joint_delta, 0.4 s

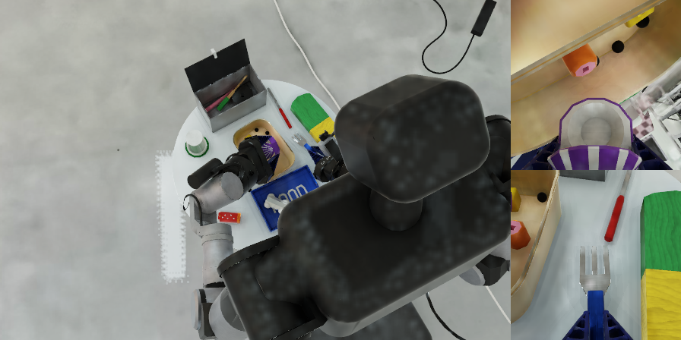R joints 25 -4 23 -97 1 11 -96, 291 -98 34, 79 24 -56, 29 -96 0, 12. L joints -6 17 -20 -91 60 49 12, 336 1 80, 34 -69 -64, 88 -1 48, 50. Camera -32 246 1377, 25 -13 -96, -47 -89 0

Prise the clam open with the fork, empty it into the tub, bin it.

R489506494541502477499488 L507499499496500493360458
